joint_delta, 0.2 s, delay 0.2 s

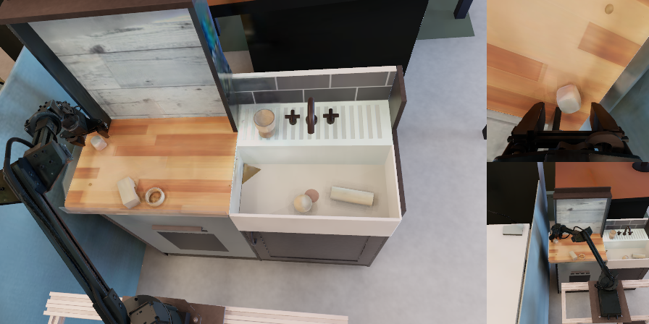R joints 36 54 -27 -4 48 15, 401 282 133, 24 10 -97, -39 92 0, 55. Camera 6 -250 793, 44 21 -87, 11 -98 -18

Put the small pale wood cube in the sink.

R502525491499488502501
